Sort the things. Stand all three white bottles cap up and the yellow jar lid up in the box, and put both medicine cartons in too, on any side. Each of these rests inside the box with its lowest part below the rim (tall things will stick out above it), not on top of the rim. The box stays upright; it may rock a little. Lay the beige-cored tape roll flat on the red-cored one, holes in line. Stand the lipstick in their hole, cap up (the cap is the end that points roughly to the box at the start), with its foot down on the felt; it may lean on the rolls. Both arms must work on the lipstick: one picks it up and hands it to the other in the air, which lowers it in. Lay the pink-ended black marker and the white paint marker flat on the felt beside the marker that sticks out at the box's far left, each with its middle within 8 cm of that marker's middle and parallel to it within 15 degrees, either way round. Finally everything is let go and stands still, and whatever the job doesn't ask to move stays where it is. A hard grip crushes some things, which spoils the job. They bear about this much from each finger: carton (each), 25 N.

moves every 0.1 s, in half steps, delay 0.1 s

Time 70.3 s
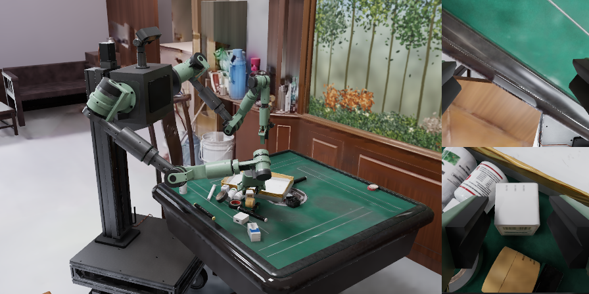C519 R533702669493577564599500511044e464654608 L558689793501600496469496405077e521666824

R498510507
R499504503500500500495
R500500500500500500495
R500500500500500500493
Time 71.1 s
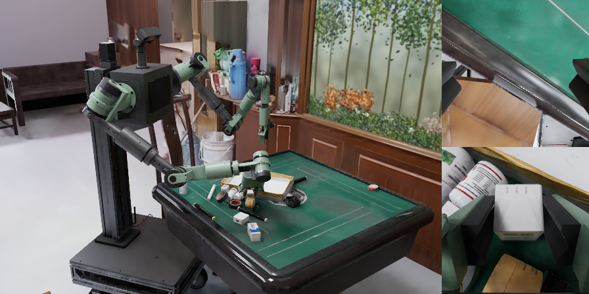C519 R533704670493577564599500511033e464655609 L558689793501600496469496405077e521666824

hold
R500494500
R500488500
R500470500
R500454500
R502458499
R502466499
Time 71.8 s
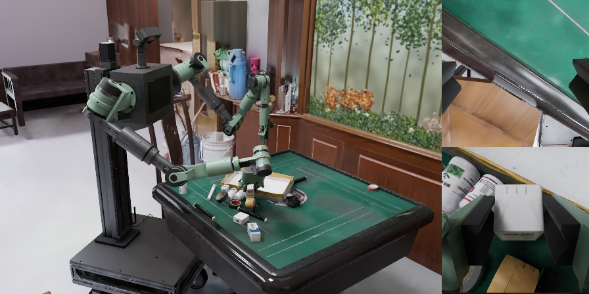C519 R533698670493577563599500511033e465654609 L558689793501600496469496405077e521666824

R500482500e503498509
R500496500e500502511
hold
hold
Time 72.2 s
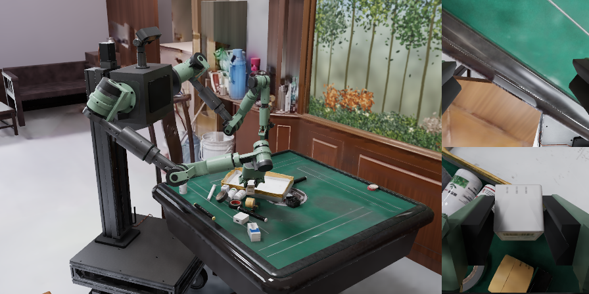C519 R533694670493577564599500511033e466653610 L558689793501600496469496405077e521666824

hold
R500492494
R502484487
R509472482500504500500
R514460478
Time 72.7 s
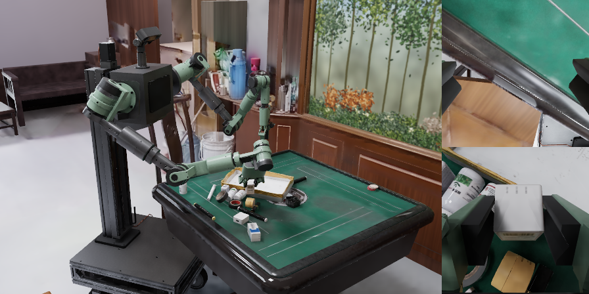C519 R533692669493577564599500511033e466652609 L558689793501600496469496405077e521666824

R534464505502514499500
R554472532502524499500
R565488560501532497500
R574498580504536499500
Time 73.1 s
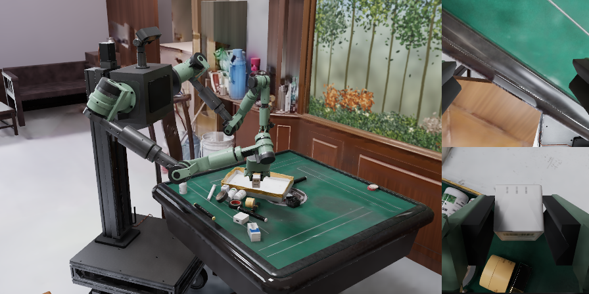C519 R542685672502576565600500497033e469650612 L558689793501600496469496405077e521666824

R576506590506536498500
R576510590508536497500e496512573
R570518586509536497500e490514574
R567528583510536499500
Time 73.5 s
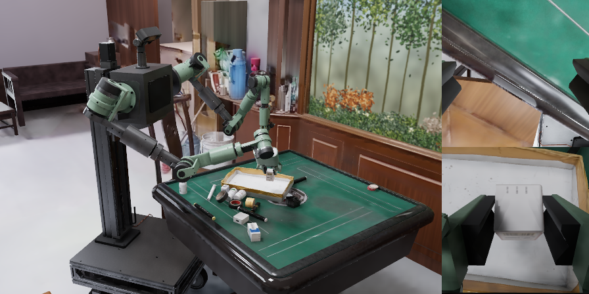C519 R559686690522573565595499468033e468652625 L558689793501600496469496405077e521666824

R550540563508526499500
R533546546506518500500
R518542521503510501500
R505534507
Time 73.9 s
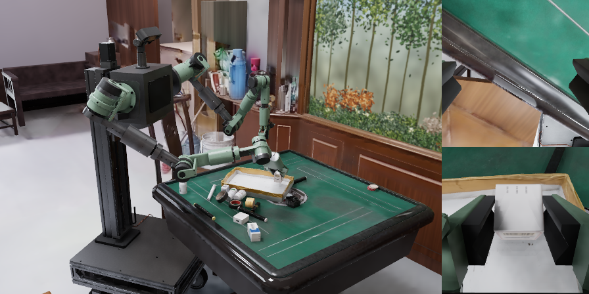C519 R568695702534569564587502452033e466654634 L558689793501600496469496405077e521666824

R501522502
R500512500
R500504500500500500514
R500500500500500500514e500504487
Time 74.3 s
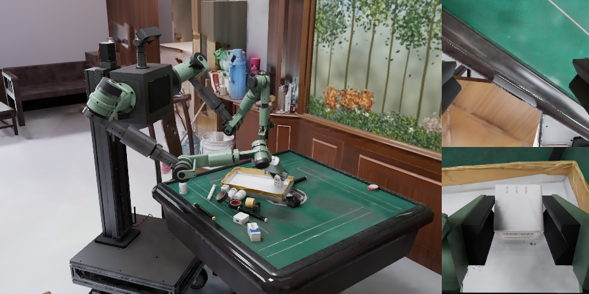C519 R569699702534570563587502451035e465655635 L558689793501600496469496405077e521666824

R500500500500502500510e500504487
hold
hold
hold
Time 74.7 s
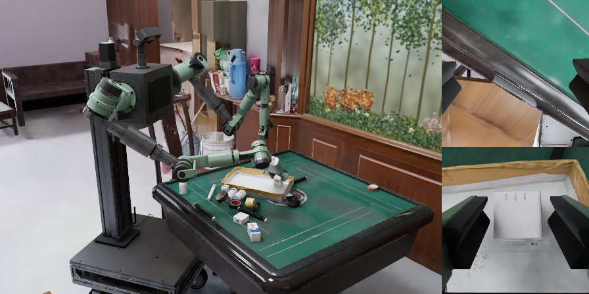C519 R569699703534570563587502450045e465655634 L558689793501600496469496405077e521666824

hold
hold
hold
hold
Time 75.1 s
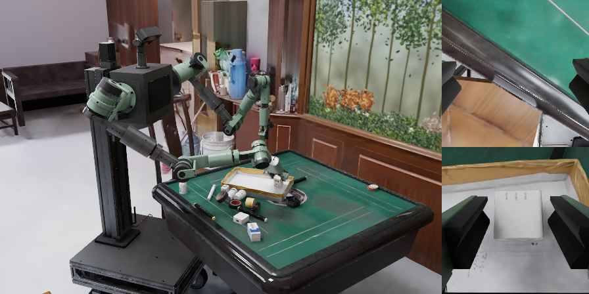C519 R568700703534570563587502451045e465655634 L558689793501600496469496405077e521666824

hold
R499490496
R497482492
R487470481499506503500
R477460472498512505500
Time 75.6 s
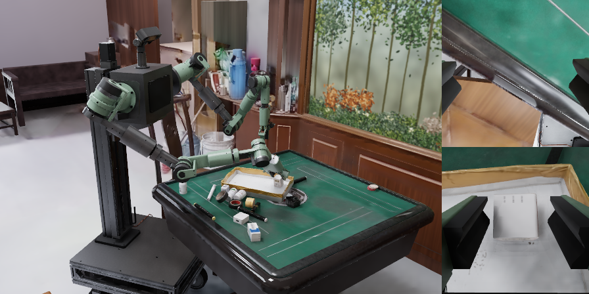C519 R568696701535570563586502449045e464656633 L558689793501600496469496405077e521666824

R461466456493530511500
R447478440489546517500
R434492432486554515505
R426502426487562517505e454540495
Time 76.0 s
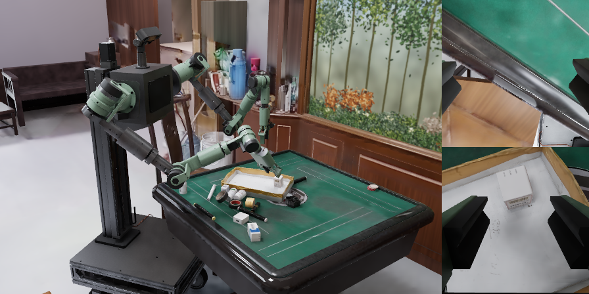C519 R559689690544577547567507426046e458662631 L558689793501600496469496405077e521666824

R423510425488566515507e455536499
R425512425488568508505
R424514427489570504500
R422518430490570501500
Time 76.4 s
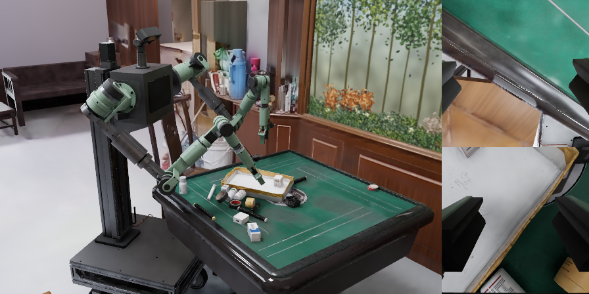C519 R543691674552584515520505402052e447670633 L558689793501600496469496405077e521666824

R429522436493564498500e457526504
R437526441494558494500e463522492
R458522458494540494500
R472518474497526497500
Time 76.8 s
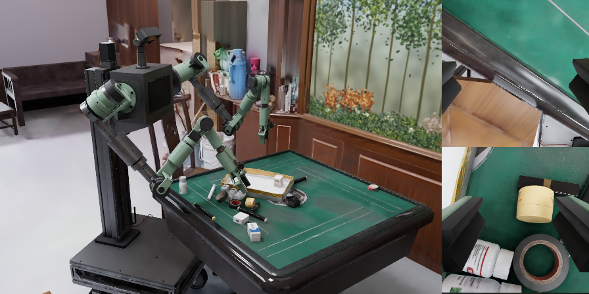C519 R528696660554583485473500404052e438676636 L558689793501600496469496405077e521666824

R488510489499512498500
R497502499e506498487
Re510498486
hold
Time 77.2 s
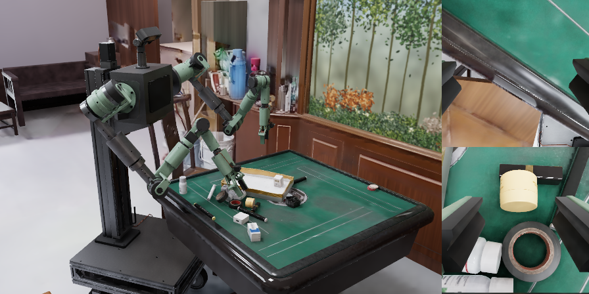C519 R526698658554582480465500406052e435677636 L558689793501600496469496405077e521666824

hold
hold
R506512498
R511526496
R519538493
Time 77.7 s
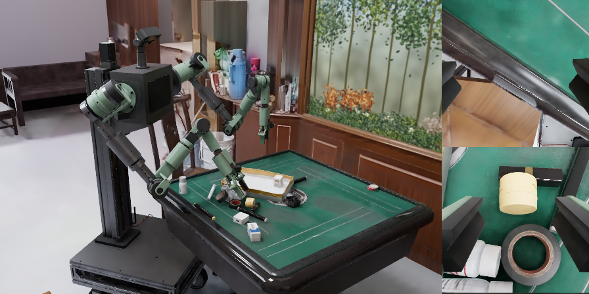C519 R527699658554582480465500406052e436677635 L558689793501600496469496405077e521666824

R526544491501500502500e512498468
R524540490e517494464
R522534490
R514524493
